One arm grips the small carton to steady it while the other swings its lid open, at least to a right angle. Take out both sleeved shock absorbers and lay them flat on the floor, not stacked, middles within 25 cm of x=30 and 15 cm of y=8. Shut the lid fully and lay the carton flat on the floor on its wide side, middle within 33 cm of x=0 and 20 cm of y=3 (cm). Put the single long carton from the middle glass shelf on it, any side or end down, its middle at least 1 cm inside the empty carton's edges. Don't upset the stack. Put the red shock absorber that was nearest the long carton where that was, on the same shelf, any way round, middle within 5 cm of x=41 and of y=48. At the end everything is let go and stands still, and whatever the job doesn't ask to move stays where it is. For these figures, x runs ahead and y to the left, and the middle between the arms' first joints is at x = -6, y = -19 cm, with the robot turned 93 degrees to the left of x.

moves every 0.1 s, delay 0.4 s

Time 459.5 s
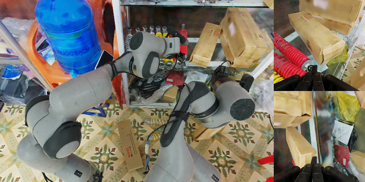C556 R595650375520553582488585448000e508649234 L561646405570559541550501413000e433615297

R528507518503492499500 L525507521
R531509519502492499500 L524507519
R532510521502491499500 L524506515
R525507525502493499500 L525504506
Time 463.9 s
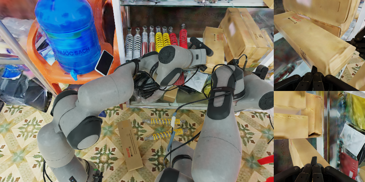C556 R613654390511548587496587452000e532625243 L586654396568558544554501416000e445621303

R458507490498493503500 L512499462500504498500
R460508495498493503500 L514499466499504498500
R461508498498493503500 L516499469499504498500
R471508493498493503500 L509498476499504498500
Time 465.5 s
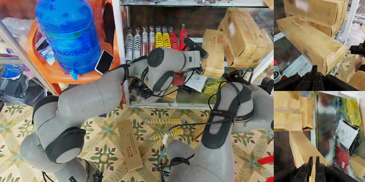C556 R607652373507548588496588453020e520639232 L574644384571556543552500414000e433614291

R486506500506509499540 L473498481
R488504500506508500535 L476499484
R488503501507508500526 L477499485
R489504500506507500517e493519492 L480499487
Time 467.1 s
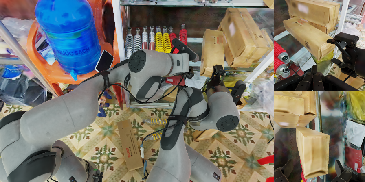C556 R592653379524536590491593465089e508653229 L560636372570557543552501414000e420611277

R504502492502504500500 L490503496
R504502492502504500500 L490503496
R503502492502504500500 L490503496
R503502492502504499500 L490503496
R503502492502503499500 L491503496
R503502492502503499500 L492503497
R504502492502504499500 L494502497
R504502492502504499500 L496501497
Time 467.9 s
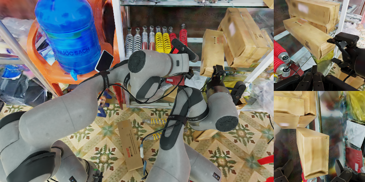C556 R592653379525536590491593465089e508653229 L560636372570557543552501414000e419611276

R504502492502504499500 L497501498
R504502492502504499500 L498501498
R504501492502504500500 L498501499
R502502492502503500500 L498501499
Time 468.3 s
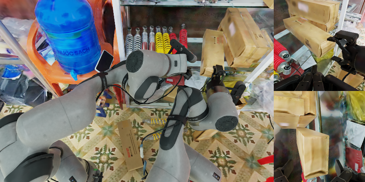C556 R592653379525536590491593465089e508654229 L558637371570557542551501414000e418611275

R501501494 L499501499
R500501496 L499501498
R500500497 L499501498
R500500498 L499501498
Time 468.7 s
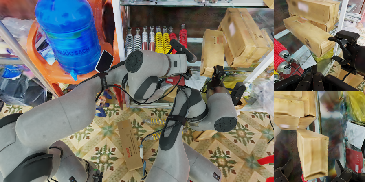C556 R593653378527535590490594466089e508654229 L558637371570557542551501414000e418611275

R500501498 L499501498
R500501498 L499501498
R500501498 L499501499
R500500498
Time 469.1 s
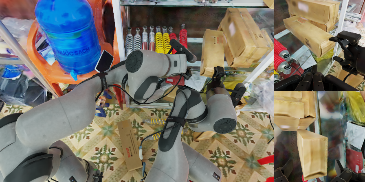C556 R593653377527535590490594467089e507656229 L558637371570557542551501414000e418611275

R499500498
R499500498
R499501498
R499501499
hold
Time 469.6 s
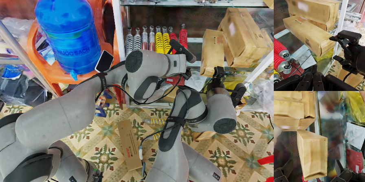C556 R594653377528534590490594467089e507656228 L557637371570558542551501414000e418611275

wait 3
R498501499
R498501499
R498500499
hold
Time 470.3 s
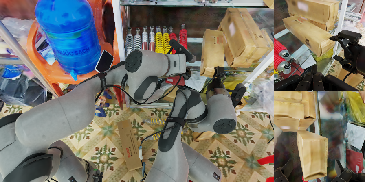C556 R594653377528534590490594467089e507656228 L558637371570558542551501414000e418611275

hold
hold
hold
R499502505 L486500494499499500500
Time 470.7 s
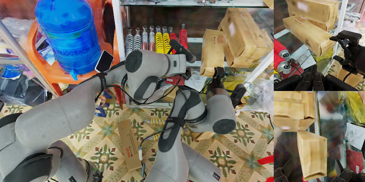C556 R594653377528534590490594468089e508656228 L558637371570558542551501414000e417611275

R500503510 L472499489498498501500
R500504515500501500500 L459498485498498502500
R501505515e504480511 L465498486
R503506517 L462498485498498501500
R506505519 L460500483498498502500
R508504522 L456501482497498502500
R506502520 L466501486
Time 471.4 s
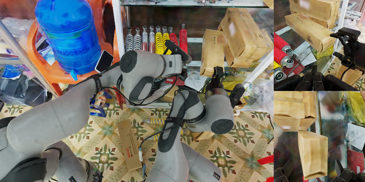C556 R593654378529533590490594469089e509655228 L550636368569559542552499415000e412611271

R506502522 L465501486499498501500
R506502524 L463502485498498502500
R507503526 L458502484498498502500
R506502522e512468522 L467501488
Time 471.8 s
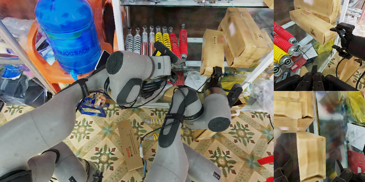C556 R594656381530533589489594469089e510650230 L538636364567562541554498416000e405613263

R506503523e513468524 L465501488498497502500
R507503524 L462502487497496503500
R509502525 L457503486496495504500
R509501521 L466501492497495502500
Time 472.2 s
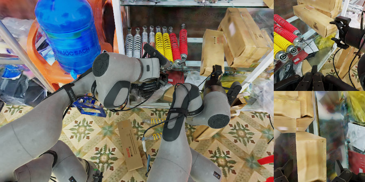C556 R595658384530533590489594469089e514644232 L528636360566564541555496417000e397616257

R508500517 L464502492497494502500
R506499513 L461503492496493503500
R505497510 L456505491496493504500
R505497509 L466502495497493503500
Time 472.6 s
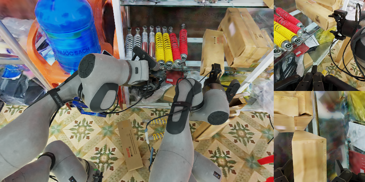C556 R595659388529533590489594469089e516639236 L517636355563567539556495417000e391619251

R505497508 L463502495497493503500
R505497508 L460503494497492504500
R505497508 L455504493496492505500
R505497508 L465503497498492504500
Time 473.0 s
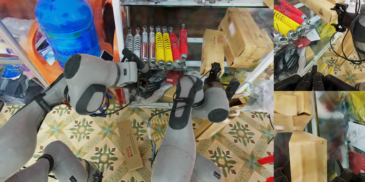C556 R596659389529534589488594468089e517636238 L507637351561570537558493419000e386624245

R505497508500500499460 L462503498498492504500
R505497509500500499460 L459505498498491505500
R505498508499500499460 L453506498497491506500
R504499507499499499460 L449506498497490506500
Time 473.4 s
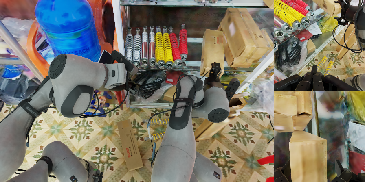C556 R596659389529534589488594468089e518636238 L496638347558574535561490421000e382628239

R504501507499499499460 L447506499497490506500
R504501507499499499460 L447506499497490506500
R504501507499499499460 L447507500497490506540
R504500507 L447508502497490506540
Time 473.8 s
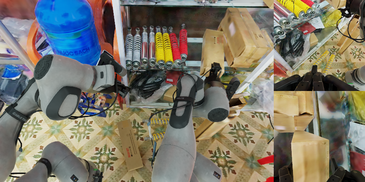C556 R596659390530533590489594469074e518636238 L485640344554578533564488424000e380633234

R504500507 L447508503497491506540
R504492507 L447509505497491506540
R504484506 L447509506497491506540
R504476506 L447509506497492507540
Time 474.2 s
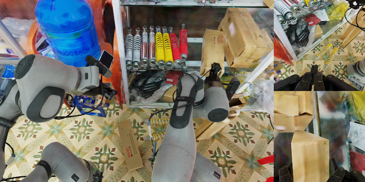C556 R596659390529533590489594469074e518636238 L470642342549582531568487428013e378638229

R503477506 L461506507499493506540
R502470507 L461506507499493506538
R502463507 L457507508498493507528
R502455507 L450508508498492507519
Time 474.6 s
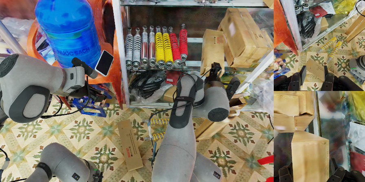C556 R596658390530534589489594468074e518636238 L455646341545585528572485432051e377642226

R501458506 L460504509499493506510
R501452506 L459503508499493506500
R500447507502499500460 L456504507498493507500
R500443507502499500460 L452504507498493507500
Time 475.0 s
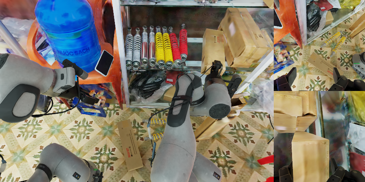C556 R597655391530536588489593466073e516636240 L445649340541587526575484435089e377644224

R501448506503499500460 L459501508499494506500
R502452505503500500460 L462499508499494506500
R502457504502500500460 L466499507499494506500
R502460503502500500460 L468498507499494506500
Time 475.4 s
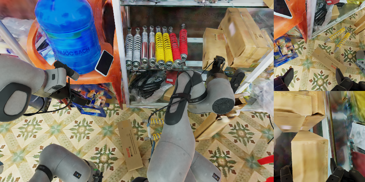C556 R597647393530536588490593465070e513637242 L434652340538590524577484438089e378645222

R502461503502500500460 L470498507499494506500
R503463502 L473497508500494506500
R503465502 L476496508500495506500
R503465502 L478496508500495506500
